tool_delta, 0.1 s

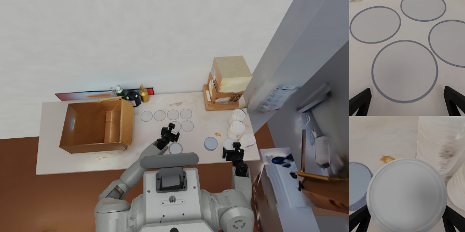R 369 1215 377, -2 61 79, 100 3 0, 86. L -24 1283 539, 32 61 72, 91 1 -42, 87. Camera 1302, -1 89 46, 100 1 0

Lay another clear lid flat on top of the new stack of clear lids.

R503499499500500500496 L501499500502501500502
